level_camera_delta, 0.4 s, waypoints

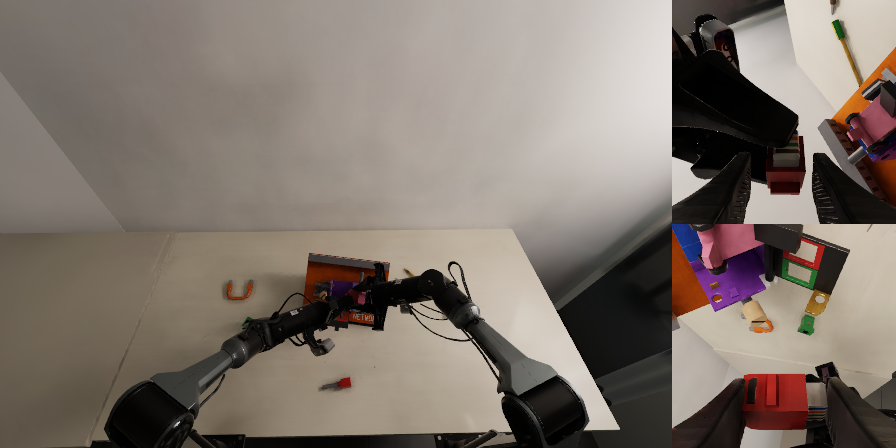R 70 695 367, -71 67 21, -9 21 -97, 45. L 39 692 353, 87 20 46, -34 91 23, 36. Camera 926, 2 74 67, 100 -2 0

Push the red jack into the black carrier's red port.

R500500500500500500455 L511503508500499500500
